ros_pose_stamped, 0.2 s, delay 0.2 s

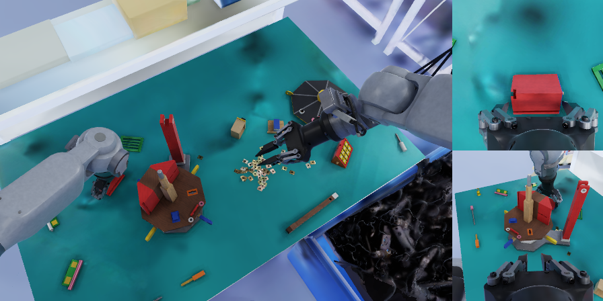R 467 -103 243, 0 72 -69, 100 3 3, 23. L 546 310 8, 14 21 -97, 82 -57 0, 89. Camera 167 11 906, 45 -5 -89, -12 -99 0
right_pose: {position: {x: 0.4665, y: -0.1035, z: 0.2435}, orientation: {x: -0.637, y: -0.662, z: -0.284, w: 0.274}}
right_gripper: {position: 0.0227}
left_pose: {position: {x: 0.5461, y: 0.3103, z: 0.0079}, orientation: {x: -0.878, y: -0.461, z: -0.113, w: 0.062}}
left_gripper: {position: 0.0892}

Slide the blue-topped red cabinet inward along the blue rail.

right_gripper: {position: 0.0233}
left_pose: {position: {x: 0.5484, y: 0.3096, z: 0.0083}, orientation: {x: -0.878, y: -0.461, z: -0.118, w: 0.060}}
left_gripper: {position: 0.0345}
